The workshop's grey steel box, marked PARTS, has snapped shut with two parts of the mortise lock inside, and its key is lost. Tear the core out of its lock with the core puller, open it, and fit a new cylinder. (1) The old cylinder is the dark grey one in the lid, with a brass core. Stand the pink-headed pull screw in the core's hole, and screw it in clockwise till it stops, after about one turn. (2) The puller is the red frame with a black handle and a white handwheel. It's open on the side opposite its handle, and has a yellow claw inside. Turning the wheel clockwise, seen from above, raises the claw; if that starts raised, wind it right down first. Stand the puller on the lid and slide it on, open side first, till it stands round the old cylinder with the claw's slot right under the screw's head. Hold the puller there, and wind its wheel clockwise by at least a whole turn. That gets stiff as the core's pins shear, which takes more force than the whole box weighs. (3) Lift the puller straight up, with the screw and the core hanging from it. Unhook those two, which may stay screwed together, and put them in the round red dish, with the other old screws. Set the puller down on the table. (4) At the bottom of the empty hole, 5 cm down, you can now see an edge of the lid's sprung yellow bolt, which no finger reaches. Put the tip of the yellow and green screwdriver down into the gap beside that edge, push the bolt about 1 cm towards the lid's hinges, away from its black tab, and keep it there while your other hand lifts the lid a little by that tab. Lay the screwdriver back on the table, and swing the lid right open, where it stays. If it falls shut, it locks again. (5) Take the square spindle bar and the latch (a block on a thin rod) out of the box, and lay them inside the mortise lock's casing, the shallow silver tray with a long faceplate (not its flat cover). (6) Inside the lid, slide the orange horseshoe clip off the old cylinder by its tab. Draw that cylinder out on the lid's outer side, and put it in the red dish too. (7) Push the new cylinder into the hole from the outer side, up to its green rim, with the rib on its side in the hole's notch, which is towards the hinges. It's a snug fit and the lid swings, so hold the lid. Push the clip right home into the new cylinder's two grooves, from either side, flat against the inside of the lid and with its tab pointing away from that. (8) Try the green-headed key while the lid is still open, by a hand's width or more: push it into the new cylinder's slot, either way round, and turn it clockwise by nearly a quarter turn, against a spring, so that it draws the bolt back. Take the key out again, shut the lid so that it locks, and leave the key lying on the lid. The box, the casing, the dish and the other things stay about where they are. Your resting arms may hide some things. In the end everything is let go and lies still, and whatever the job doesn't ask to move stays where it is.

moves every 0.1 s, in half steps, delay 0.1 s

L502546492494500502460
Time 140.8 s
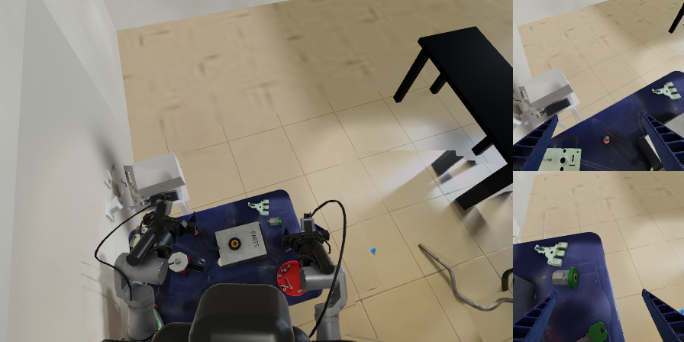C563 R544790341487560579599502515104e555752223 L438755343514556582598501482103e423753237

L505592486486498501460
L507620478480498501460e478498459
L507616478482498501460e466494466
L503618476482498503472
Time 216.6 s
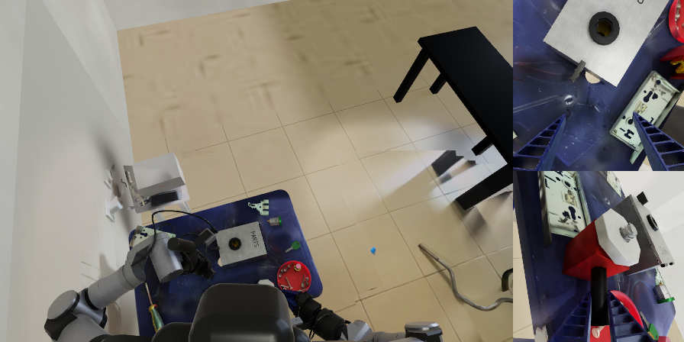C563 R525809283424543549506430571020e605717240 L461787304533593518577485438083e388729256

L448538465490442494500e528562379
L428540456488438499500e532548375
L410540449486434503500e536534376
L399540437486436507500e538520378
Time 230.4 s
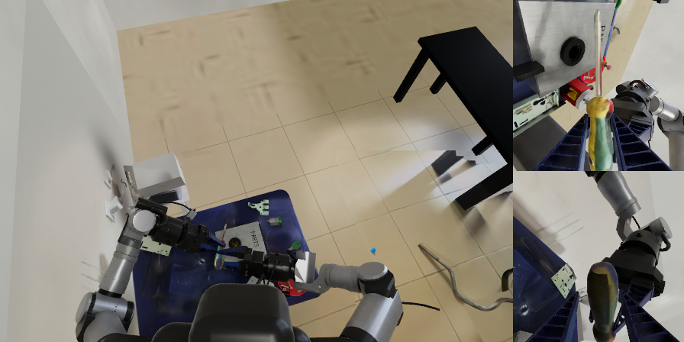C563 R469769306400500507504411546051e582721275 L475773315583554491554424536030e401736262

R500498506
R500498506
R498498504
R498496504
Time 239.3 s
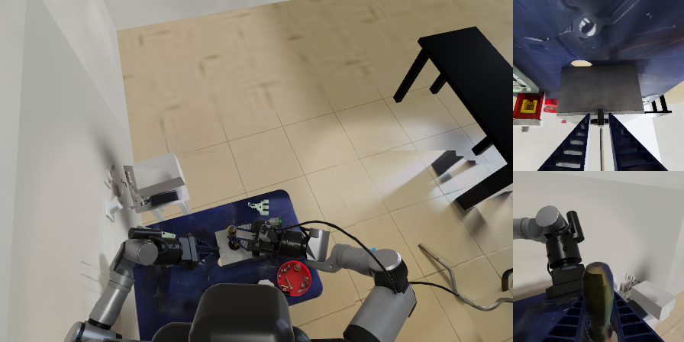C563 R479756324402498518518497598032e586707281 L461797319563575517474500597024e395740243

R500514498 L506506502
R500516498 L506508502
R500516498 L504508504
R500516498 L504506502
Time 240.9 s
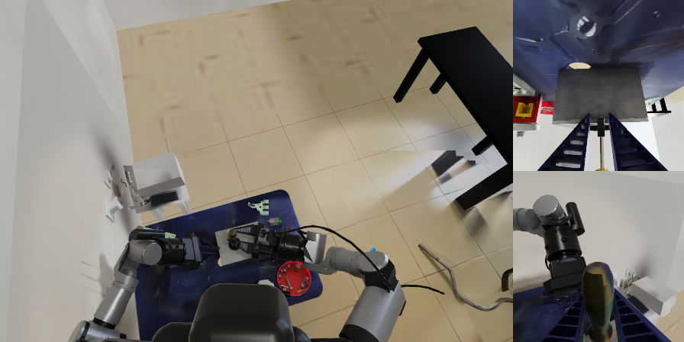C563 R478766324402498518518497598032e581713281 L463800320564575518473500596024e397741243

R500516498
R502516498e498516492
R502516496e498516492
R500514502
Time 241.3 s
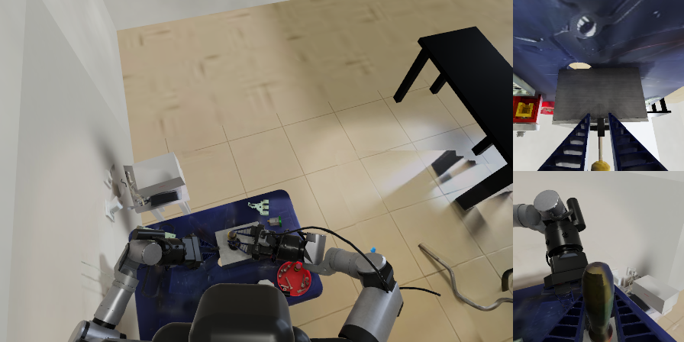C563 R479768324402498517517497598032e580715280 L463800320564575518473500596024e397741243

R498512500
R500514500
R500516498
R500516498
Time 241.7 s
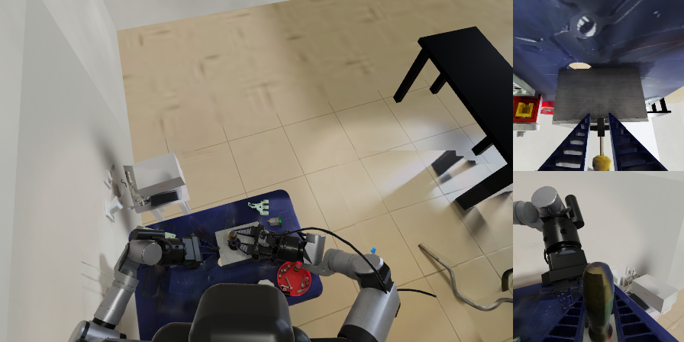C563 R478770324402497518518497598032e579717280 L463800320564575518473500596024e397741243

R500512496
R500506498
R500504496
R500504496
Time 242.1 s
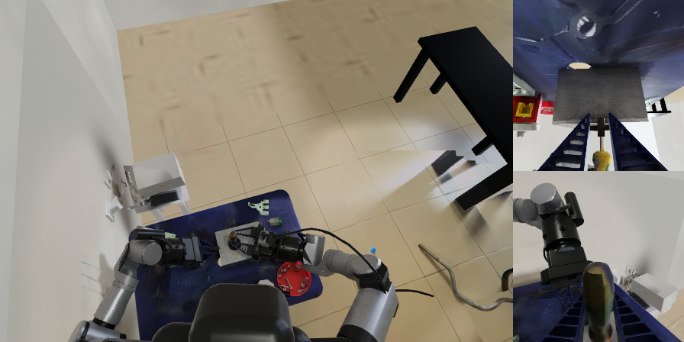C563 R479772324402498518518497598032e578718280 L463800320564575518473500596024e397741243

R500504496
R500504496
R500504498
R500504498
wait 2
R492502496502500492490 L500500500500500502476
R484504493505500484490 L500500500500500502476
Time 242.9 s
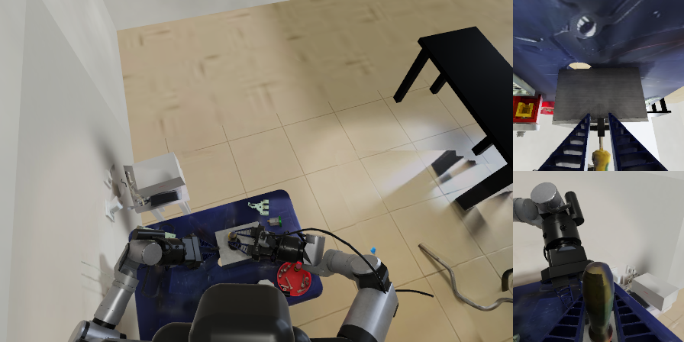C563 R478773324402499518518497598032e579718280 L463800320564575518473500596018e397741243

R480498495507500482490 L500500500500500500489
R482496497507500482490 L500500498500502500493
R480496495505500482490 L500500498500502500493
R480494495505500482490 L500500498500500500493
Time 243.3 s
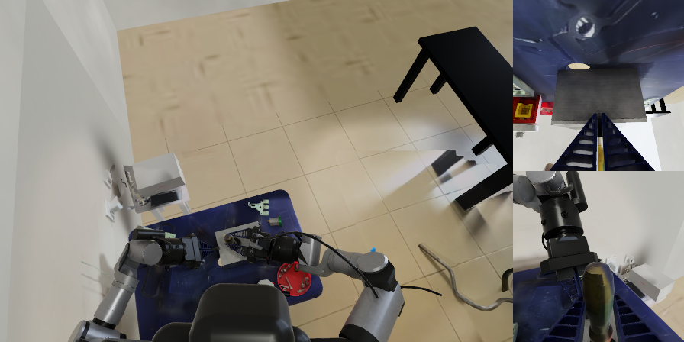C563 R475774323402512518517491598032e581714281 L463800320564575518473499596008e397741243

R480494495507498482490
R480494495507498482490
R484494497504500490490
R486492495
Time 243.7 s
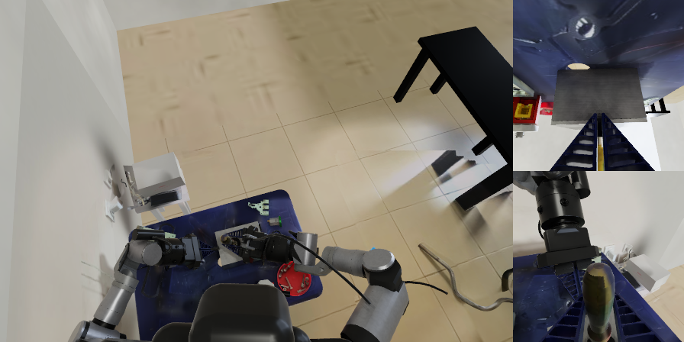C563 R473775322405524519516485598032e583710282 L463800320563575518473499596008e397741243

R492488496500498506490 L502494498498502502493
R494484496498498508490 L502490498498502506493
R498480496498498510490 L504484498498502508493
R500478496497498512490 L504480498498502508493
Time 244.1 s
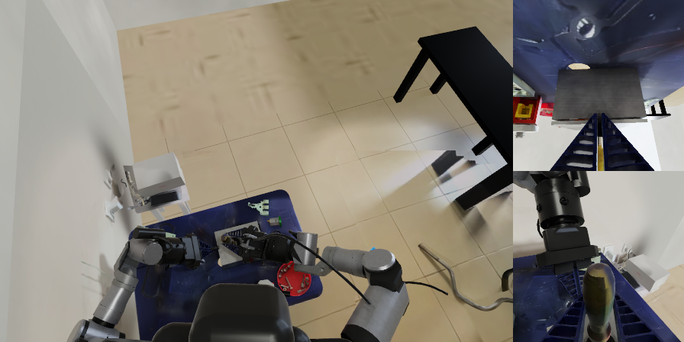C563 R474774323405523520517486598032e583710282 L462799320561577517473500596008e396741244

R502476498497498514490 L506478500498502510493
R502476498497498514490 L506476500497502512493
R500482498499498510490 L506484500500502506493
R496488496 L506492500
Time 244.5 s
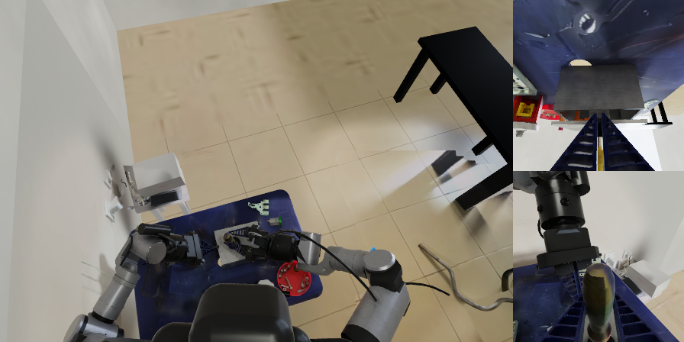C563 R475771323403516519517489598032e583710281 L462796320556582515473500596008e395739247

R492492496 L506494500
R492492498 L506494500
R494492498 L506494500
R494494498 L504494500
R494494498 L504494500
R494494498 L504496500
R506488500497498514490 L504496498
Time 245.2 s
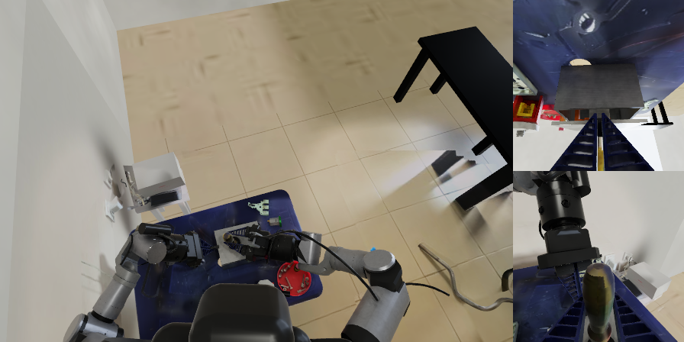C563 R475771323403515519517489598032e583710281 L462795320555582515473500596008e395739247

R518484503493498528490 L504496500
R526486505491500530490 L504496500
R528486507493500526490 L504496500
R524474507495500520490 L504496500
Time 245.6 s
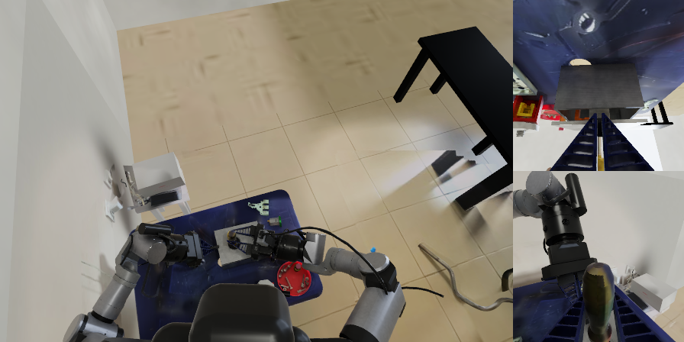C563 R479767324402498517517497598032e582714280 L462795320555582516473500596008e395739247

R520464507497502512490 L504496500
R516448507498502508490 L504496500
R512438505498500506490 L504496498
R508434504 L504496498
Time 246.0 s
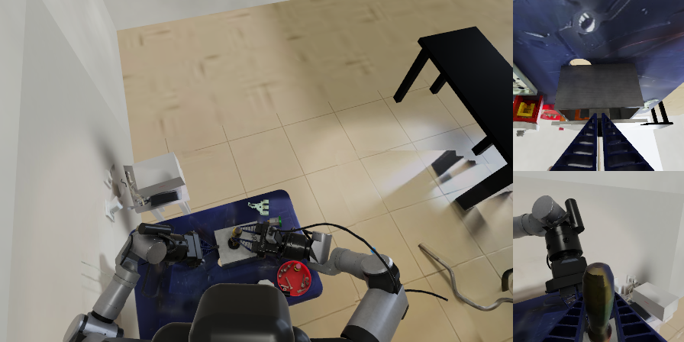C563 R483759324402491518518501598032e584713279 L462795320555582516473500596008e395739247

R510434504500500504490 L504496500
R524454507488510503490 L504498500
R538480510474520503490 L504498500
R544492504468522500490 L504498498
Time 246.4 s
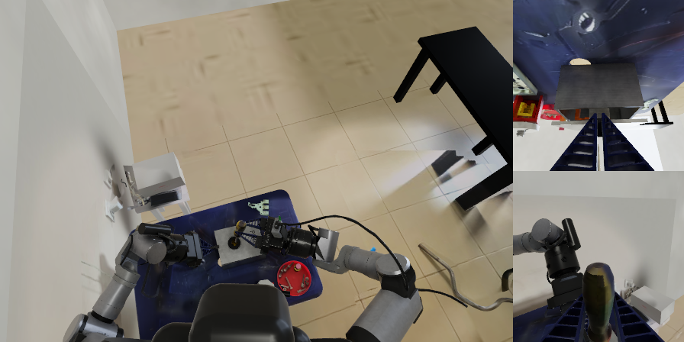C563 R487750326403490524523507597032e591705277 L462795320555582516473500596008e395739247

R544490504468522500490 L504498498
R542490504470522500490 L504498500
R542494502468522500490 L504498500
R540498498468522500490 L504498500
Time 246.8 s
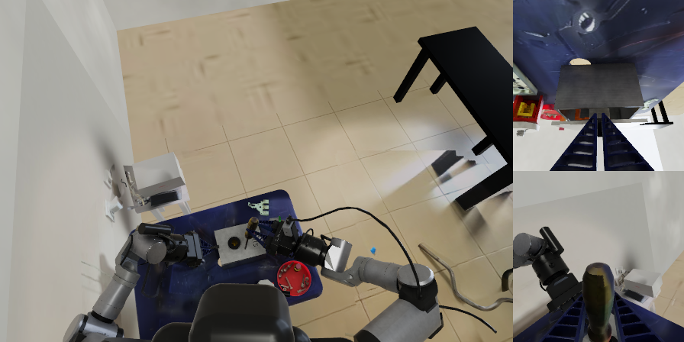C563 R497749328409498541539529587032e599699269 L462795320555582516473500596008e395739247

R540500496468522500490 L504498498
R539506490468520500490 L510474501
R539508490468520500490 L514452503
R537512488468520500490 L520440505
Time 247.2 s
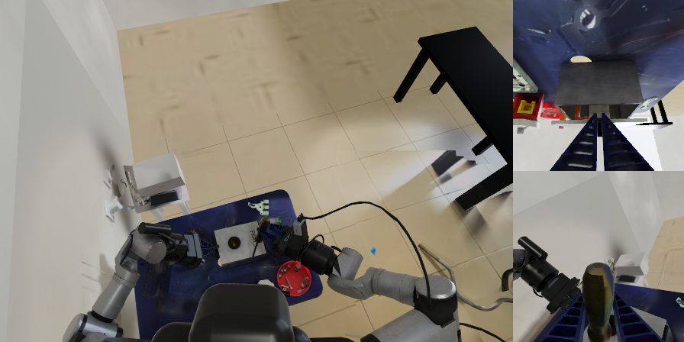C563 R506750328417510555552548570032e605694262 L463793320555582515473500596008e395739248

R535514486468520498490 L522440505
R533516482468520500490 L528440507
R531516478468518500490 L530442507
R529520475466518500490 L534444510
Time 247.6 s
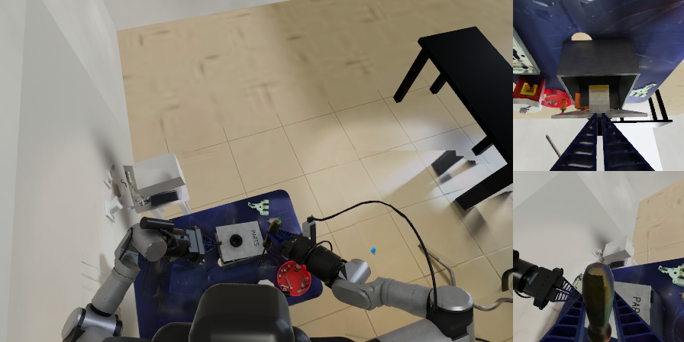C563 R514754325426525563562562548032e609688256 L467782321555582515473500596008e394737252

R527520475468520502490 L534444510
R523522473468520502490 L538446510
R524526469466518502490 L541450512502500496493e524502531
R520524469468518502490 L543454512e528502531
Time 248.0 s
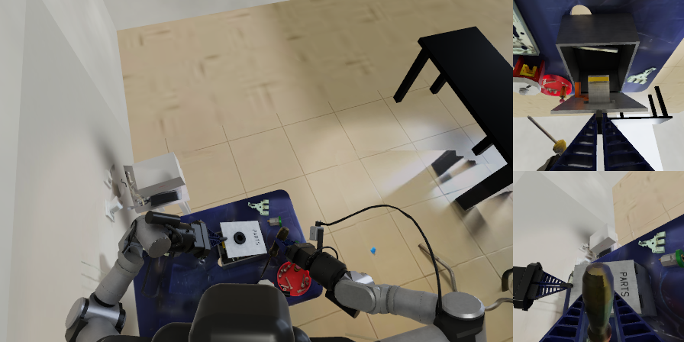C563 R520760320436540565566572521032e610683252 L473772322555582515473500596008e396735259

R517526471468520502490 L545454512
R512528469470522504490 L547458512
R509528470470522504490 L549460512
R506530468470522506490 L551464513
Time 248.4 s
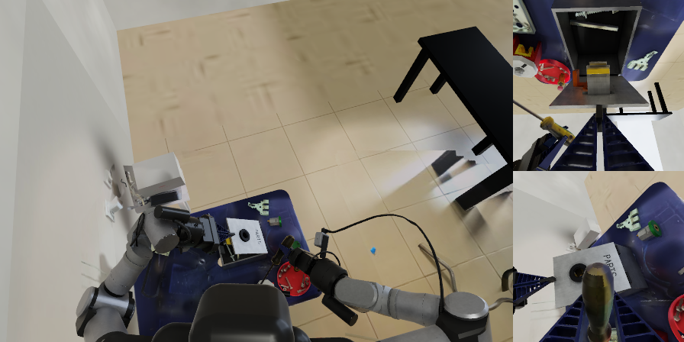C563 R524766315445554564566575493032e610680252 L481763325556581516473500596008e402735266

R501530472472522507490 L551468513
R497534472472524507490 L553472515502502498493
R491536476474524505490 L555476515
R483538479474526505490 L555480515
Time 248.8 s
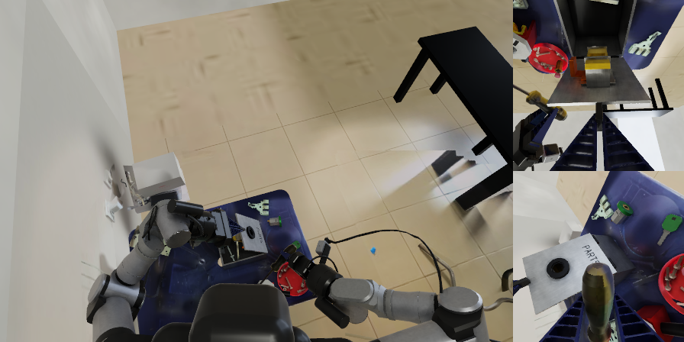C563 R526773310454565561559573466032e609682256 L491757328557581516473499596008e409733273

R479540483476528505490 L555484515
R471542487478528505490e478562535 L555488515500500498493
R467546488478530503490e472570537 L557490515
R458544492478530501490 L557494515
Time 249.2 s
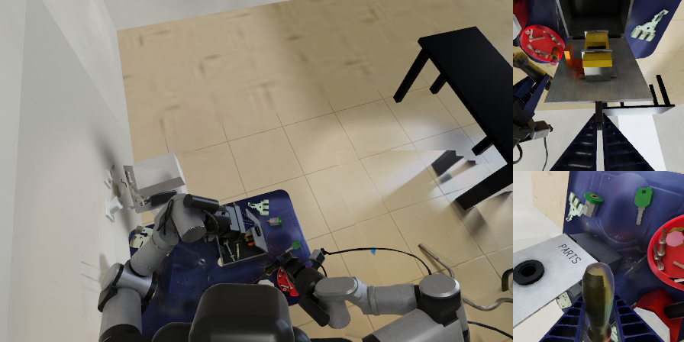C563 R522782307465575557547566442032e604691264 L502754331558580516474499596008e417731279

R452544492476528499490 L557498515
R442538491476522497490 L553502513
R438532495478518495490 L549504512
R452520498484512497490 L536504508
